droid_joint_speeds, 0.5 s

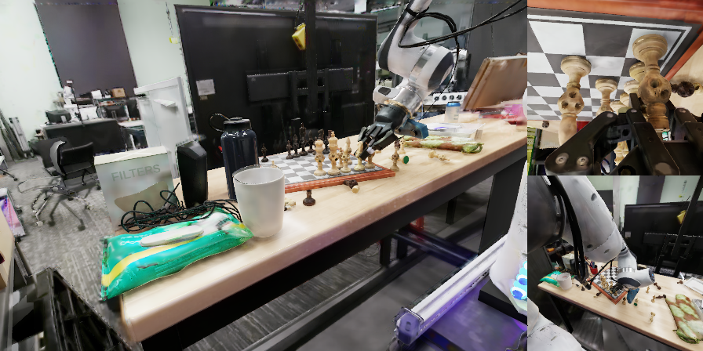R joints -1 -6 -27 -147 50 120 -137, 414 -44 67, 20 67 -72, -96 28 -1, 25. Camera -70 582 273, 82 -48 -31, -53 -84 -9

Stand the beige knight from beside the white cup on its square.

[0.00, 0.01, 0.00, 0.00, 0.00, 0.01, 0.00, 0.48]
